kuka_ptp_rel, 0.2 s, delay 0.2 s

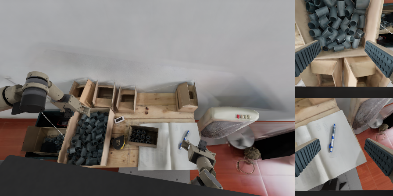R joints 98 -113 28 87 -41 -97 -109, 319 -181 137, 45 -13 -88, -28 -96 0, 76. L joints -124 -52 154 -123 -36 95 108, 389 404 164, 0 0 -100, -5 100 -1, 76. Base. Head 8 62. Camera 174 8 832, 47 9 -88, 14 -99 -3

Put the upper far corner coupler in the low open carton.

L: PTP_REL {A1 -0.04, A2 -1.08, A3 1.98, A4 1.18, A5 3.16, A6 0.92, A7 -0.47}
L: GRIP(68.1)
